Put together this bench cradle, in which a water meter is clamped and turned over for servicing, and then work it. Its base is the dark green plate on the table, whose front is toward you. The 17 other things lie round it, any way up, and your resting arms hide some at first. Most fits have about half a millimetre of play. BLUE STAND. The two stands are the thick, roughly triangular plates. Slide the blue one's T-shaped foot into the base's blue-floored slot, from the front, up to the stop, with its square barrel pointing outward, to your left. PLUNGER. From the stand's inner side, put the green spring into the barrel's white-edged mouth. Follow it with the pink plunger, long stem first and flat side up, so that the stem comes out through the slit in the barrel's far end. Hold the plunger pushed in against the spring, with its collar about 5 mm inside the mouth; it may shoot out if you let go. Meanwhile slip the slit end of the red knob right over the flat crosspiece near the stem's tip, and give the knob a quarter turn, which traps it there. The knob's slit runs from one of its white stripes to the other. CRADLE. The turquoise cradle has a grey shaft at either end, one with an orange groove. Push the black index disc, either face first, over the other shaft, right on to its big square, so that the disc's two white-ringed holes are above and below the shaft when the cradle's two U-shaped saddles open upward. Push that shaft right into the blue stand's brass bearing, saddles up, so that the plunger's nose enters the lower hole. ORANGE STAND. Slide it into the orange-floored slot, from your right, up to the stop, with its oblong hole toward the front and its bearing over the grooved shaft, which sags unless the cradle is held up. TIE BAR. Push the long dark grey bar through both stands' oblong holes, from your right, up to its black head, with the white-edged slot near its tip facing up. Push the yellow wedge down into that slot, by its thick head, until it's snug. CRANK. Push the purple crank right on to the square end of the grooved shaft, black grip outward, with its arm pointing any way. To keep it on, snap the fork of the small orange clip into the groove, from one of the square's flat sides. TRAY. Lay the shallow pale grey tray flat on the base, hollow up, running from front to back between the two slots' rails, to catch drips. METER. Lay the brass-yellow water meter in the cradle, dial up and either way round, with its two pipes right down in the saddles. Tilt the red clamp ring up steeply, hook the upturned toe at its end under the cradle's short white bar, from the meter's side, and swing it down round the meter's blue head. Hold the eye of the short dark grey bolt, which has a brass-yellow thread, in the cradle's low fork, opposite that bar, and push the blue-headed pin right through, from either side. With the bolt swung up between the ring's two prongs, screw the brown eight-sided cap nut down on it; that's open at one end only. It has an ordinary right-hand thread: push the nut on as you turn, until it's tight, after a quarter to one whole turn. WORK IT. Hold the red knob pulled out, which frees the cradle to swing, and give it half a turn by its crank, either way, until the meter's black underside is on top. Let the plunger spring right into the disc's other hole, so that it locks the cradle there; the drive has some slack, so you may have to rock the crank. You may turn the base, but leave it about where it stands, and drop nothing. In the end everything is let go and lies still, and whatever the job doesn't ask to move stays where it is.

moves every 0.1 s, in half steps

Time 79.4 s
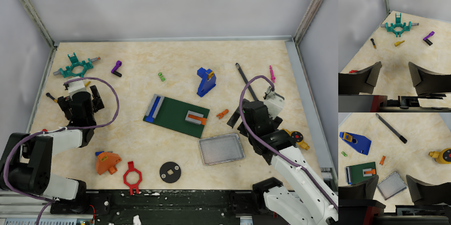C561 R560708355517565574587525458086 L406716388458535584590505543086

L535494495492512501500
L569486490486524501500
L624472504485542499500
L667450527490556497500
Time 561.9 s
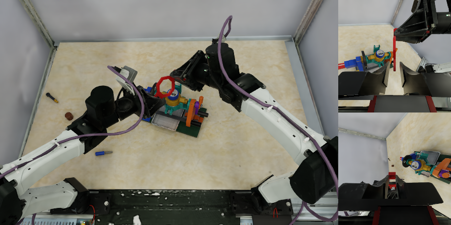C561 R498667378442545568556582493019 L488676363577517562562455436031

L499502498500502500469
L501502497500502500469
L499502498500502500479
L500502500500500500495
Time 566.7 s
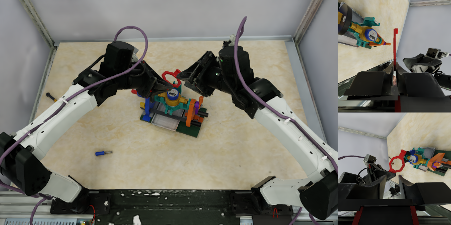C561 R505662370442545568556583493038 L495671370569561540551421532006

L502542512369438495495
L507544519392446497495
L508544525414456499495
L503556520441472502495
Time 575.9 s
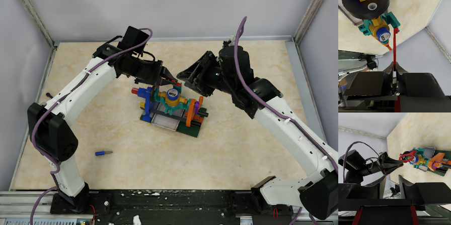C561 R505662370442545568556583493038 L498681379559578520531455584006

hold
hold
hold
hold
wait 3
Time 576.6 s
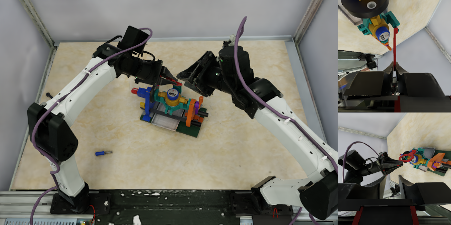C561 R505662370442545568556583493038 L498680379560578520531455584006

hold
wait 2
L499502498501502497494
L498500494504502494494
L498506494504502494494
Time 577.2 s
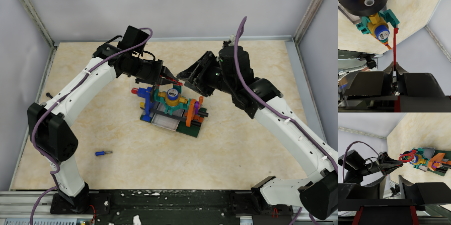C561 R505662370442545568556583493038 L499680379561577519531454583006

L493514492
L492518495
L491520499500500500494
L493518503
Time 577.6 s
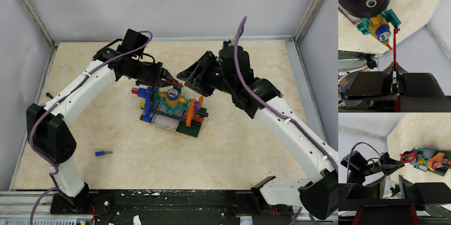C561 R505662370442545568556583493038 L499681378562576519531454583006

L492516501
L492516501
L489516500
L489518500
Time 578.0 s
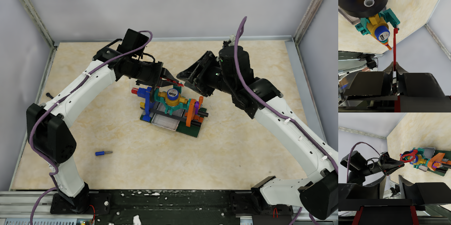C561 R505662370442545568556583493038 L499681379563575520531453583006

L489518500
L489518500
L491514499
L496506500
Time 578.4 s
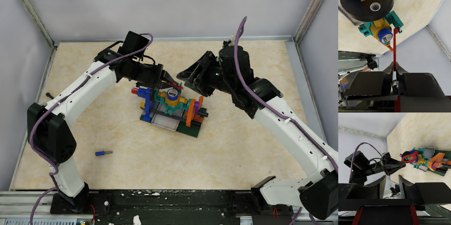C561 R505662370442545568556583493038 L498684378562576518531455584006

L496498501
L496496501
L496496501
L496496500
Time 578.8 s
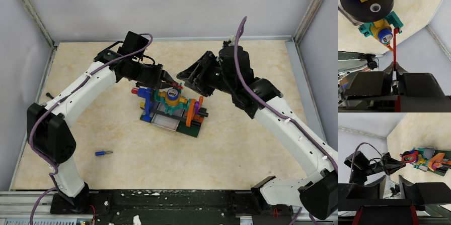C561 R505662370442545568556583493038 L498684378562576519531454583006

hold
hold
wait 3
L500506500
L501508502498500501494
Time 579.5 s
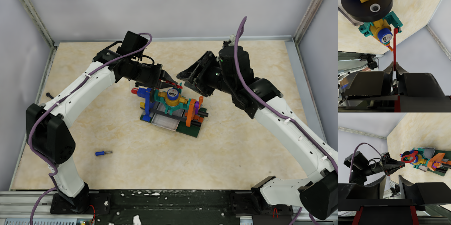C561 R505662370442545568556583493038 L498683378562576519531454583006

L501508502
L501504502
L501504502
L501504502
L501504502
L501504502
L503504501
L503504501
L503504501
L503504501
L503504501
L501504502
hold
hold
L501504502
L501504502
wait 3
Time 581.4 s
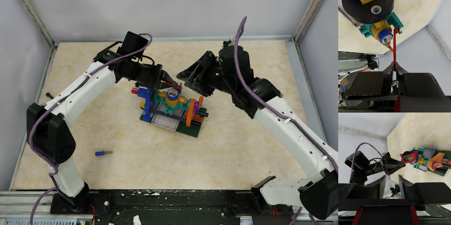C561 R505662370442545568556583493038 L498684378562576519531454583006

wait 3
L499490496
L496482491
L496482491
L496484491
L496484491
L497484493
L496484491
L496484491
L497484493
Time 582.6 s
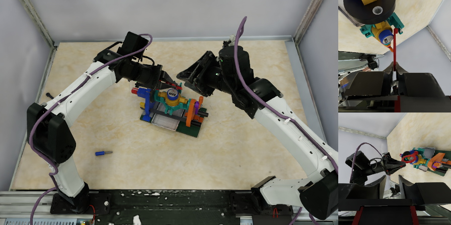C561 R505662370442545568556583493038 L498684378562577518531455584006

L498482494
L498482494
L499484496
L499488498
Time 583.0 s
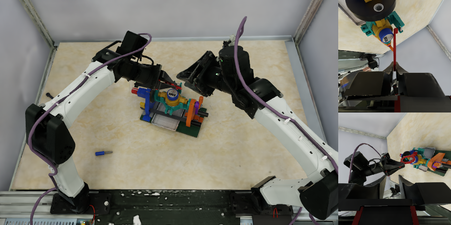C561 R505662370442545568556583493038 L497683377562577518531455584006

L500492500
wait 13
L501506508
L502508512
L501510514
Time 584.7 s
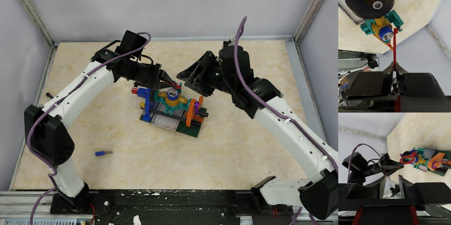C561 R505662370442545568556583493038 L497682377562576519531454583006

L503510514
L504512511
L502514512
L502516512
L502516510
L502514510
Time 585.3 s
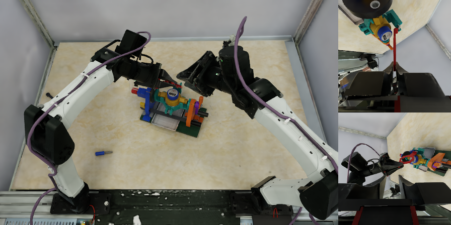C561 R505662370442545568556583493038 L497682378562576519531454583006

L502514510
L502512506
L501506504
hold
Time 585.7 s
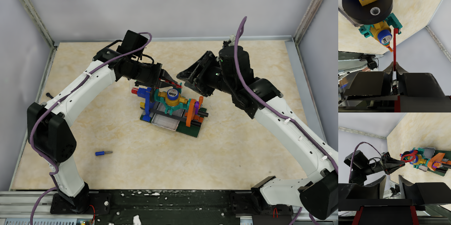C561 R505662370442545568556583493038 L498684379562576519531455584006

hold
hold
hold
hold
hold
L500498496
L500498496
L500498496
L500498496
L499498496
L499498496
L499498496
L499498496
L499498496
L499498496
L499498496
L499498496
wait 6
L500504500
